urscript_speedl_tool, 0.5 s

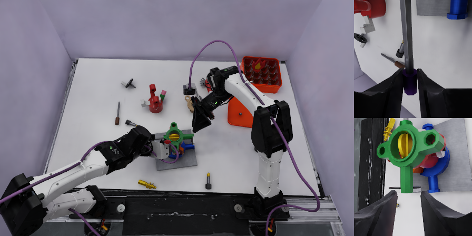R 69 810 444, -76 53 -38, -3 55 84, 31. L -141 846 405, 26 73 63, 5 64 -76, 17. Camera 965, 0 86 51, 100 0 0

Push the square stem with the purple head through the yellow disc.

speedl(in_tool([-0.009, 0.015, 0.006, 0.08, 0.12, 0.20]), a=5) # right
rq_move(161) # right
speedl(in_tool([0.000, 0.000, 0.000, 0.00, 0.00, 0.00]), a=5) # left
rq_move(255) # left
